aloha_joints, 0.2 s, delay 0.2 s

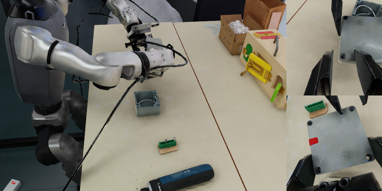R joints -83 -39 79 27 46 5 66, 285 11 75, -24 66 -71, 95 33 -2, 75. L joints -90 78 -106 -12 -77 -1 -23, 297 73 93, 32 -76 -57, -91 -41 2, 27. Camera 224 -698 580, 6 76 -65, 100 -8 1
[-1.569, 1.368, -1.858, -0.203, -1.349, -0.015, -0.396, 0.34, -1.442, -0.675, 1.381, 0.475, 0.798, 0.080, 1.152, 0.94]

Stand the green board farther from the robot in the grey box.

[-1.647, 1.405, -1.854, -0.141, -1.226, -0.023, -0.666, 0.70, -1.442, -0.675, 1.381, 0.475, 0.798, 0.080, 1.152, 0.75]
